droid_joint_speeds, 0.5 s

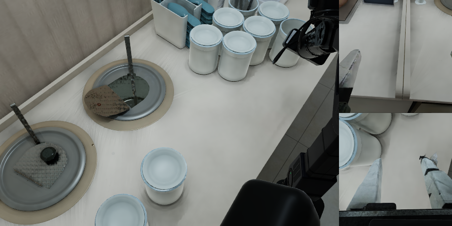R joints -65 83 -57 21 7 26, 163 -618 202, 27 -58 -77, -96 -13 -24, 44. L joints 1 3 -3 3 0 -1, 130 330 166, 98 -1 -20, -1 -100 0, 101. Camera 137 22 716, 31 -45 -83, -82 -57 0

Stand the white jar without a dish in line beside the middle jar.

[-0.27, 0.86, -1.17, 0.42, 0.01, -0.68, 0.56, 0.00, 0.00, 0.00, 0.00, 0.00, 0.00, 0.00]
